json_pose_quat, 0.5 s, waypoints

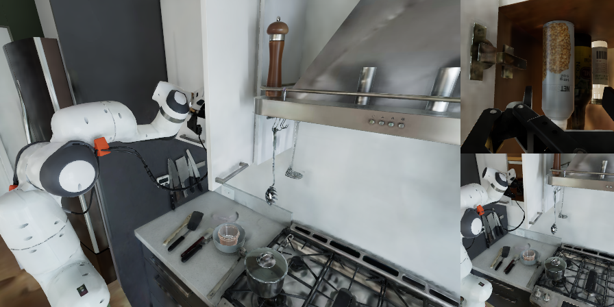R 687 111 674, 86 -30 -42, 32 95 -1, 74. Camera 23 -592 889, 64 68 -36, 73 -68 0
{"arm": {"position": [0.687, 0.111, 0.674], "rotation": [0.529, 0.133, 0.833, -0.093], "gripper": 0.074}}

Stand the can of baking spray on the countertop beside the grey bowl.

{"arm": {"position": [0.717, 0.105, 0.674], "rotation": [0.524, 0.131, 0.838, -0.084]}}
